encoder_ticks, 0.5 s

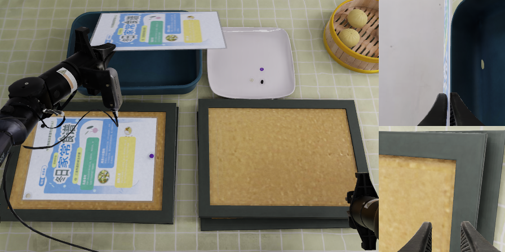R joints -15 55 -26 -1 45 74, 180 -350 90, 34 -9 -94, -94 -7 -33, 20. L joints -6 95 -64 85 -23 1, 480 177 210, 80 -44 -41, -46 -1 -89, 1. Camera 3 -7 866, 41 1 -91, 2 -100 0
1873,2668,1749,2032,2559,2885,20,1983,3132,1319,3020,1789,2061,1

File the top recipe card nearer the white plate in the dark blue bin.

1873,2668,1749,2032,2559,2885,20,2082,3176,1291,3034,1696,2096,0
